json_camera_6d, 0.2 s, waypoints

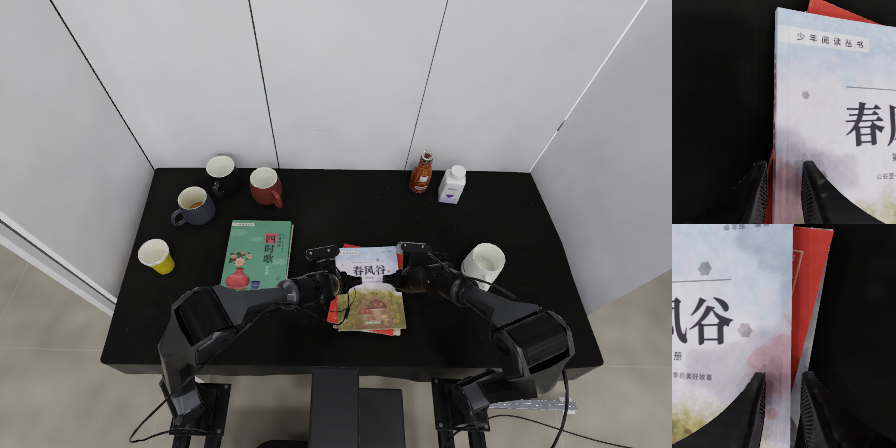R 168 151 1014, -23 18 96, 97 9 21, 18. L 5 152 1012, 19 10 98, 97 -15 -17, 19. Camera 970, 1 -52 -85
{"right": {"position": [0.168, 0.151, 1.014], "rotation": [0.048, -0.979, 0.199, 0.973, 0.091, 0.214], "gripper": 0.018}, "left": {"position": [0.005, 0.152, 1.012], "rotation": [-0.126, -0.984, 0.124, 0.974, -0.146, -0.172], "gripper": 0.019}}

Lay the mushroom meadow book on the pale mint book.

{"right": {"position": [0.162, 0.153, 1.016], "rotation": [0.060, -0.974, 0.217, 0.971, 0.108, 0.215], "gripper": 0.018}, "left": {"position": [0.017, 0.155, 1.009], "rotation": [-0.120, -0.984, 0.128, 0.969, -0.145, -0.202], "gripper": 0.019}}
